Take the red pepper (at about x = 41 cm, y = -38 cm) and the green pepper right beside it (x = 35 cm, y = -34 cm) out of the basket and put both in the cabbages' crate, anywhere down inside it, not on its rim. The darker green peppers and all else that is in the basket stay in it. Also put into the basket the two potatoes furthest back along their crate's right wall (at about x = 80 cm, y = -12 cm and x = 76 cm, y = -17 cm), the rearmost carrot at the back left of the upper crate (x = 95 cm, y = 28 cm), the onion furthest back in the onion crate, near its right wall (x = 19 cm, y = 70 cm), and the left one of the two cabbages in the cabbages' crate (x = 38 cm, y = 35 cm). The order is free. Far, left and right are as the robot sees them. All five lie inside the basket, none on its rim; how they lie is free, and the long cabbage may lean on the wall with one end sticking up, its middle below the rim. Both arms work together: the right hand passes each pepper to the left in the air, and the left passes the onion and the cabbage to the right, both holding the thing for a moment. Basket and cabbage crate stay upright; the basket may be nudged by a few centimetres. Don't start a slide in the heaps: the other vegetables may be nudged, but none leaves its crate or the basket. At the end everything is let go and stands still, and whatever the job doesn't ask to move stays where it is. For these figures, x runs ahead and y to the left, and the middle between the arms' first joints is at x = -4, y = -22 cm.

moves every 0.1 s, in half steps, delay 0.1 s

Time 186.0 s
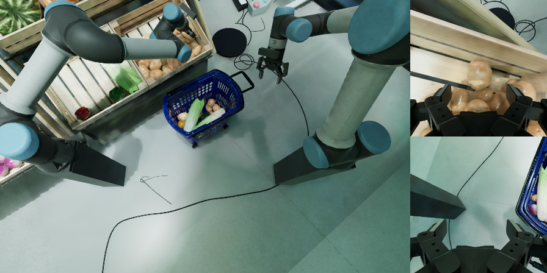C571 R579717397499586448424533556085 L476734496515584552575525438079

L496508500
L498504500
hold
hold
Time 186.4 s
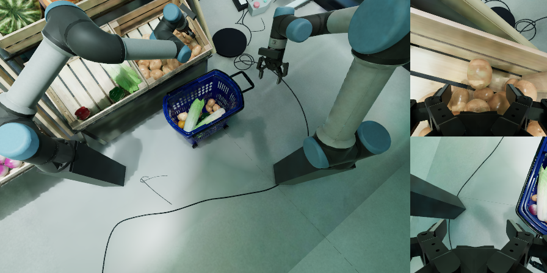C571 R579717397499586448424533556085 L476735496515584552575525438079

hold
L501512506
L503522512500500502500
L506528518498502504500
L506526518
L506526518498502504500
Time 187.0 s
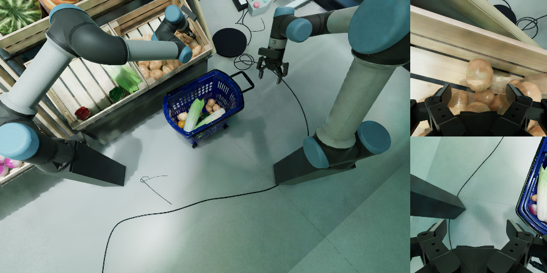C571 R579717397499586448424533556085 L476739499514585551574526438079

L506528518
L505518512
L505518512500500502500
L505520512
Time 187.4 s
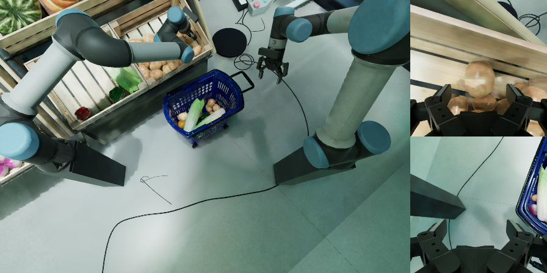C571 R579717397499586448424533556085 L477743501513585551573527437079

L506528518
L504528518498500502500
L504528518
L505528516
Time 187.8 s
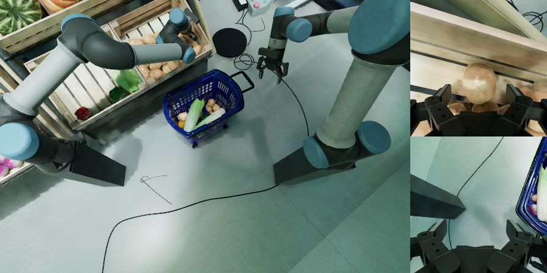C571 R579717397499586448424533556085 L478748504511586551573527437079

L503518512
L503514510
L501512508
L503516508
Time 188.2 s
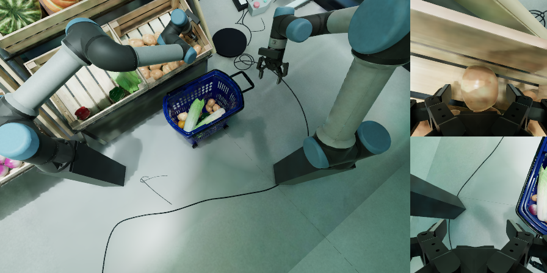C571 R579717397499586448424533556085 L479751506511585551573527437079

L503514508
L503508506500502500460
L500504504500502500460
L500500500500500500460
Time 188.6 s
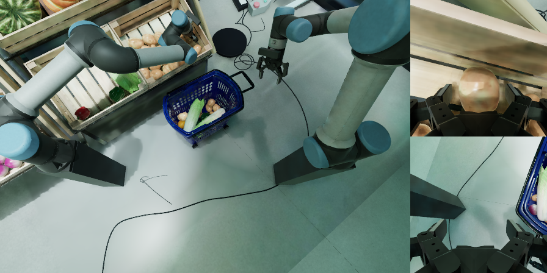C571 R579717397499586448424533556085 L479753507512585551573527437061

L500500500500500500460
L500500500500500500460
L502500500500500500460
L500500500500500500460
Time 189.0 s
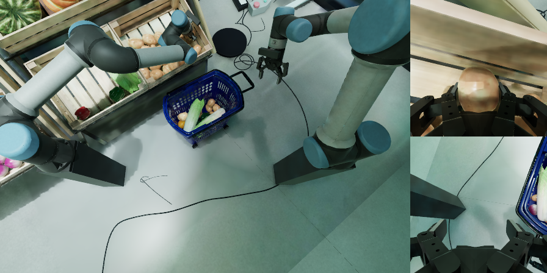C571 R579717397499586448424533556085 L479753507512585551573527437049

hold
hold
hold
hold
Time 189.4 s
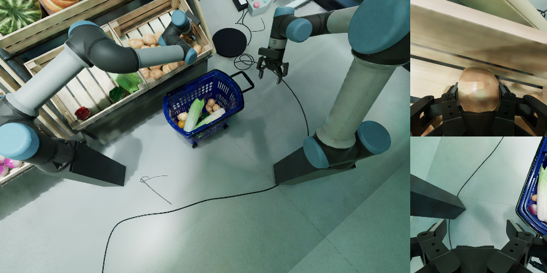C571 R579717397499586448424533556085 L479753507512585551573527437049

L499480488
L496460476
L495428462
L494412456
L505400441498504502490
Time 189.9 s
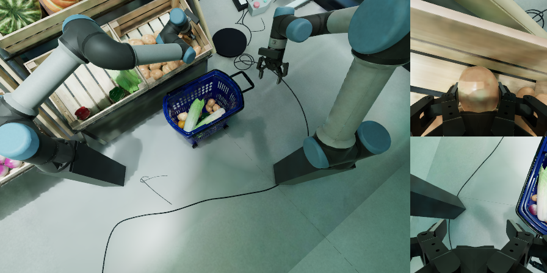C571 R579717397499586448424533556085 L477744502511586550573527437049

L516402432497508506490
L531408419493514511490
L538416412491516511490
L542420408489518513490
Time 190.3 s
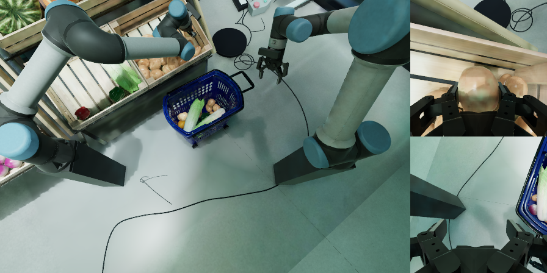C571 R579717397499586448424533556085 L481729488510588546566529431049

L542420408491518513490
L542420408491518513490
L540422408491518513490
L537430418491516511490
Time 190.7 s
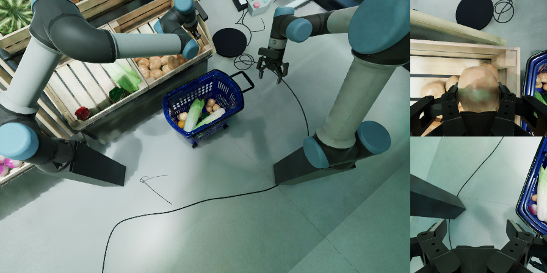C571 R579717397499586448424533556085 L488716472507592539556529423049

L532438427493514511490
L520462456494508505490
L510480479
L504492498
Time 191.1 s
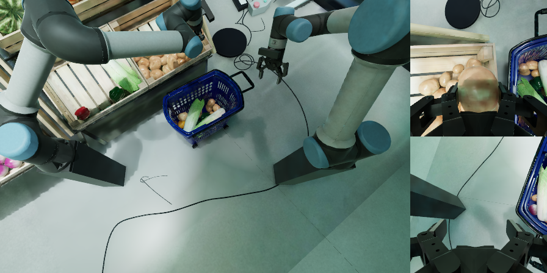C571 R579717397499586448424533556085 L491709463505594535550528418049

L502492500
L502492500
L502494500
L502496500
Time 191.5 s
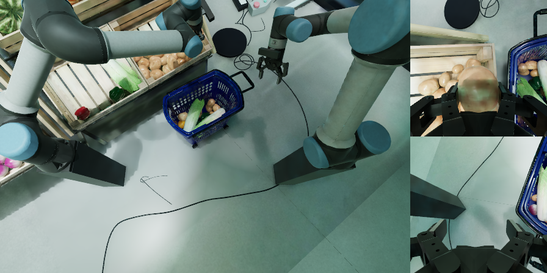C571 R579717397499586448424533556085 L492708463505594535550528418049

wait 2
L525578440493510509490
L556748298474532526490
L550730313476530524490
L522786247469538533490
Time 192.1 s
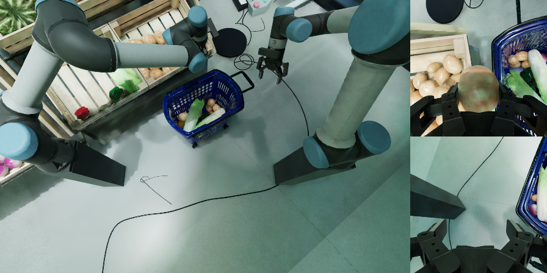C571 R579717397499586448424533556085 L499738437498597524535523409049

L499662356482520520490
L486694323480524524490
L488576433493510509490
L487560449495508508490
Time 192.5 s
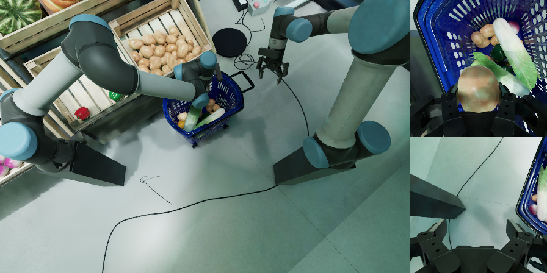C571 R579717397499586448424533556085 L498766411490598515520517404049

L494508499
L494508499
L496508498
L496508498
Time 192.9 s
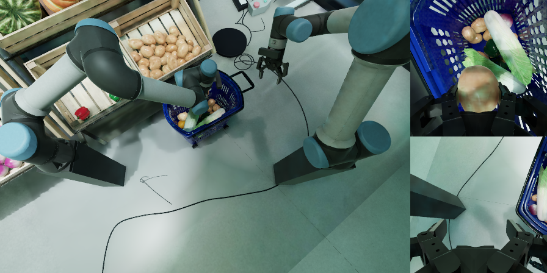C571 R579717397499586448424533556085 L498766411489598515520517403049

L496506500
L498506500
L498504500
hold
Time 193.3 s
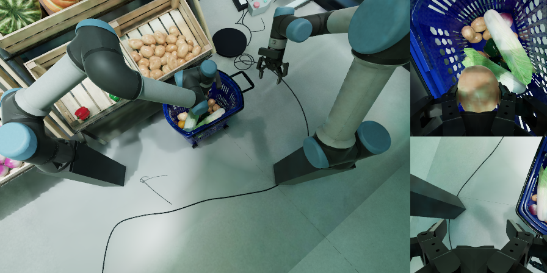C571 R579717397499586448424533556085 L498767411489598515520517403049

hold
hold
L464568481501498506490
L376708437504496522490
L386690440504496520490
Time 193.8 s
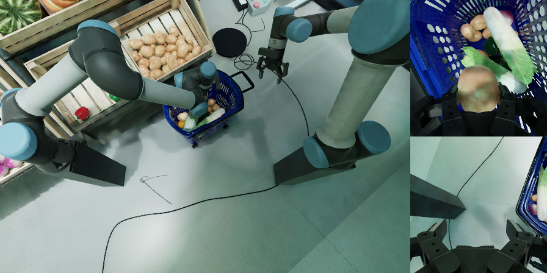C571 R579717397499586448424533556085 L491780407484598515520518404049

L330726421508498527490
L348672435508498521490
L369642445506498520490
L465536485
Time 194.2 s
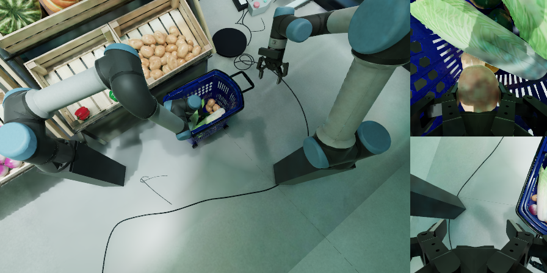C571 R579717397499586448424533556085 L463815395470593519519525405049

hold
hold
hold
L498510498
L496522496
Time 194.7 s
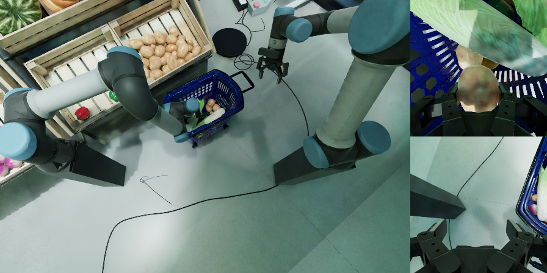C571 R579717397499586448424533556085 L463815395469593519519525405049

L492532497
L494532497
L494532499
L494532499
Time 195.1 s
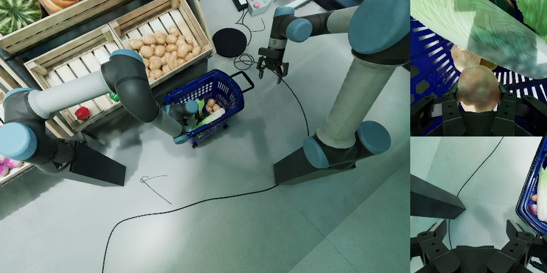C571 R579717397499586448424533556085 L461821395469593519519525405049

L494530499
L492528499
L494530499
L494532499
